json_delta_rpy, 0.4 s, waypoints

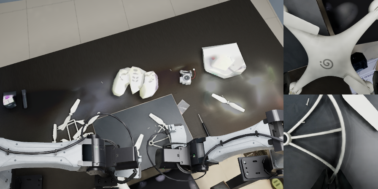R 80 -99 22, 39 23 -89, 14 -97 -19, 11. L 7 100 100, 0 -8 -100, -100 7 0, 97. Camera -162 13 1010, 43 -3 -90, -8 -100 -1

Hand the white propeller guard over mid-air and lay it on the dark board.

{"right": {"position": {"x": -2.9, "y": -2.5, "z": 6.1}, "rotation": {"roll": -0.2, "pitch": 0.4, "yaw": -0.3}, "grip": 0.29}, "left": {"position": {"x": 1.6, "y": 4.5, "z": -36.0}, "rotation": {"roll": 0.3, "pitch": -0.1, "yaw": 0.0}}}
